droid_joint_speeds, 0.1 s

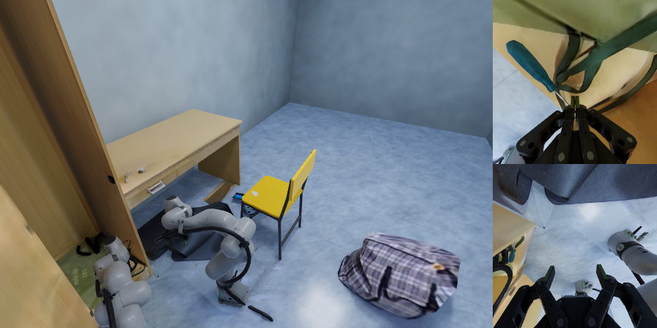R joints -12 -37 5 -145 13 101 56, 325 -294 328, -9 18 -98, -91 -42 0, 90. L joints -31 41 -2 -81 -4 125 -81, 613 -114 136, 0 -11 -99, 79 -60 6, 5. Camera -469 442 1590, 33 -77 -55, -92 -39 0

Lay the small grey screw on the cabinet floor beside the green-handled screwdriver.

[0.00, 0.00, 0.00, 0.00, 0.00, 0.00, 0.00, 0.00, -0.03, 0.08, 0.02, 0.07, 0.03, -0.01, -0.03, 1.00]
